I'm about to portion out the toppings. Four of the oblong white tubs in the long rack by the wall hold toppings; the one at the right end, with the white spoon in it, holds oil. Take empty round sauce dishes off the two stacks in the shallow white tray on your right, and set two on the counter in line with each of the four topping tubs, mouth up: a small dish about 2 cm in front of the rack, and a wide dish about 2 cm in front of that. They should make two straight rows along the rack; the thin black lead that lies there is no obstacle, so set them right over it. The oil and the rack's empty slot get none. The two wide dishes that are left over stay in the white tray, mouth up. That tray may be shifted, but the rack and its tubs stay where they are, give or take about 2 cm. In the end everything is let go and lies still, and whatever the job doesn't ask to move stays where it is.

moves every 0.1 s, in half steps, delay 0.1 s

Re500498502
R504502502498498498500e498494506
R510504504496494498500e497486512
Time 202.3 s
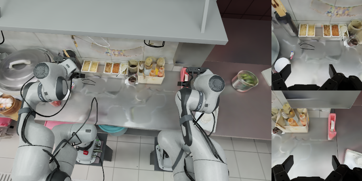C562 R582706370502587550600501495089e556664220 L401705384503586551600501493088e410663231

R516506507494490496500e493476520
R526508509492486494500e489466533
R537510512490484494500e486456543
R545510516488480495500e482446555
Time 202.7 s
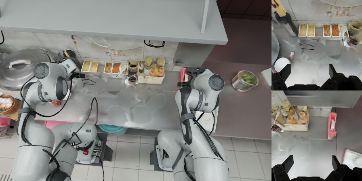C562 R583708370502588548600499499089e556662222 L401705384503586551600501493088e410663231

R551512520486476495500e483438567
R557514523484474497500e486432579
R563518525484470497500e490428589
R569524525482468497500e494426598
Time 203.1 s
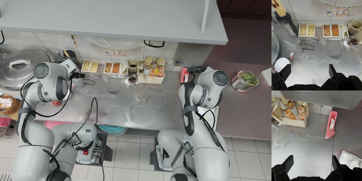C562 R589711372501590543599495509089e554655228 L401705384503586551600501493088e410663231

R575528525482466499500e499428606
R579532524482464499500e503430614
R583536522482462501500e509432620
R589542522482460503500e518438625
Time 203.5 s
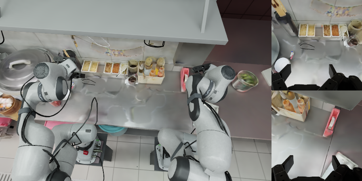C562 R599716374497593535596493526089e553647241 L401705384503586551600501493088e410663231

R593546520484458505500e526442631
R597552518486458507500e534450635
R601558516488458507500e542456634
R603562511490458508500e552466634
